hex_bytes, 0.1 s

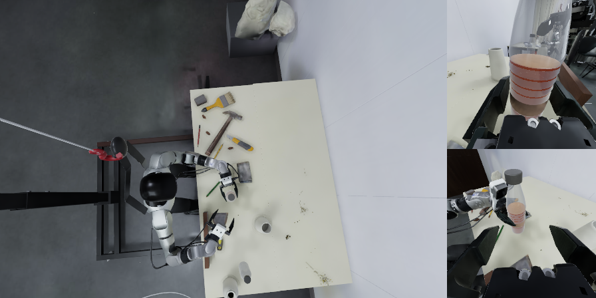R 19 1164 -110, 45 36 82, 87 2 -49, 81. L 53 1230 -28, 31 0 -95, -95 -1 -31, 55. Camera 1360, 1 98 19, 100 -1 0

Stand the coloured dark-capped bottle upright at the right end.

80F7E680682380B7EB0027FC8138207E38027F2D36
